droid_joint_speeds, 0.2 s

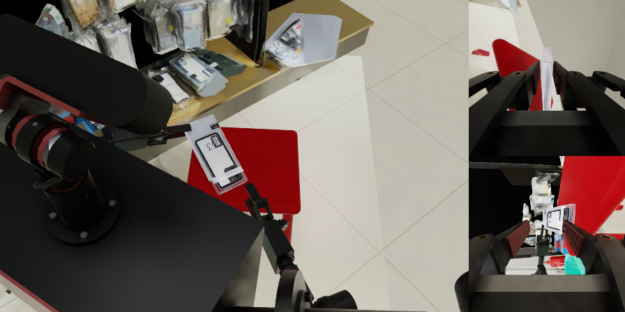R joints -94 89 57 -73 10 -29 90, 370 37 485, 61 78 -9, -7 -6 -100, 59. L joints 94 87 -75 -53 2 -45 -88, 478 327 470, 76 -63 -13, -11 -32 94, 21. Camera -162 -229 1433, 52 31 -79, 51 -86 0

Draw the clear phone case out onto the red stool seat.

[0.43, -0.06, -0.18, 0.33, -0.05, -0.03, 0.39, 0.35, -0.66, 0.06, 0.28, 1.57, -0.29, -1.08, -0.76, 0.83]
